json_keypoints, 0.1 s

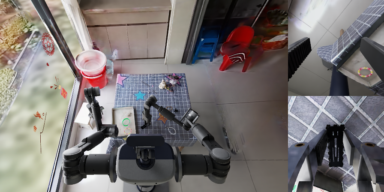R 432 -9 30, -1 0 -100, -78 -63 1, 26. L 446 413 159, -9 -1 -100, 66 -75 -5, 74. Camera -157 -2 1401, 55 1 -84, 0 -100 -1
{"right": {"points": [433.8, -9.7, 150.0, 450.0, 5.2, 29.9, 414.4, -23.5, 30.2]}, "left": {"points": [456.4, 414.1, 278.2, 477.0, 377.2, 156.4, 415.2, 447.9, 160.8]}}

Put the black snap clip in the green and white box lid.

{"right": {"points": [435.3, -10.5, 154.8, 442.6, -3.7, 34.8, 427.0, -16.2, 34.8]}, "left": {"points": [456.3, 414.1, 278.2, 476.7, 377.4, 156.5, 415.4, 447.7, 160.8]}}
